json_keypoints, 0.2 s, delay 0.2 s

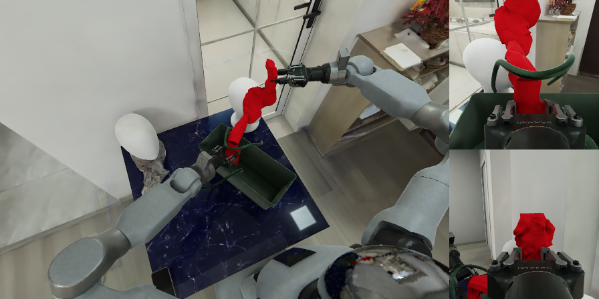R 627 -258 484, 43 89 -12, 90 -44 -1, 33. L 525 -61 259, 38 -81 -45, -90 -43 0, 47. Camera 136 164 1109, 42 -19 -89, -42 -91 0
{"right": {"points": [575.2, -365.6, 497.7, 603.5, -246.8, 484.0, 651.0, -269.9, 483.6]}, "left": {"points": [478.8, 36.2, 313.5, 494.5, -75.0, 259.5, 555.3, -46.0, 259.4]}}

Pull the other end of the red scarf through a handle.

{"right": {"points": [591.5, -387.1, 441.1, 631.1, -273.9, 430.0, 649.4, -282.1, 429.9]}, "left": {"points": [470.9, 52.4, 317.3, 505.8, -47.4, 259.2, 527.0, -37.3, 259.4]}}
